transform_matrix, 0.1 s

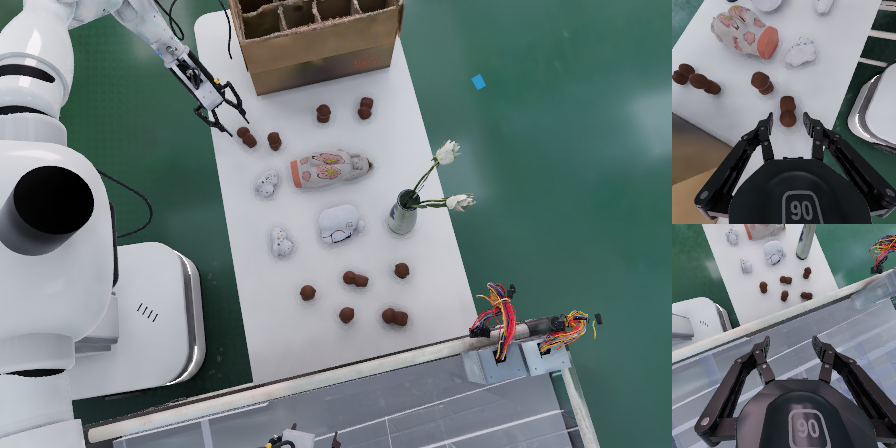R 343 -351 340, 26 45 -85, 94 -32 12, 74. L 229 416 58, 42 -47 -78, -86 -48 -17, 53. Camera 404 -215 1333, 4 24 -97, 99 -15 0
right matrix: 0.217 0.940 0.263 0.343 0.836 -0.318 0.448 -0.351 0.505 0.122 -0.855 0.340; gripper: 0.074
left matrix: 0.292 -0.861 0.416 0.229 -0.745 -0.478 -0.466 0.416 0.600 -0.174 -0.781 0.058; gripper: 0.053

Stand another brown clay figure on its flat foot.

right matrix: 0.216 0.940 0.263 0.342 0.836 -0.317 0.448 -0.351 0.504 0.123 -0.855 0.340
left matrix: 0.291 -0.863 0.413 0.228 -0.746 -0.475 -0.467 0.416 0.600 -0.173 -0.782 0.057; gripper: 0.054
